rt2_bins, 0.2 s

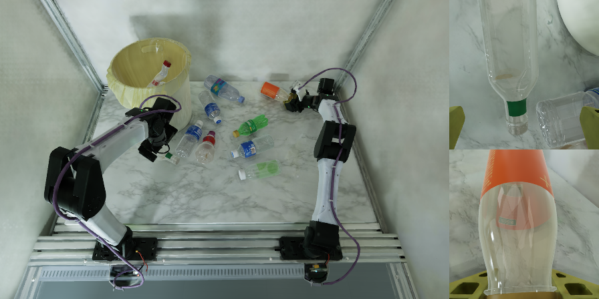R 649 -321 15, 56 66 -50, 81 -57 15, 36. L 347 216 106, 29 15 -95, 82 -54 16, 89. Camera -110 -9 851, 51 -1 -86, -1 -100 1

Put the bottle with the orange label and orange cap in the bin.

0 128 128 127 128 128 128 255 125 130 129 132 128 126 13
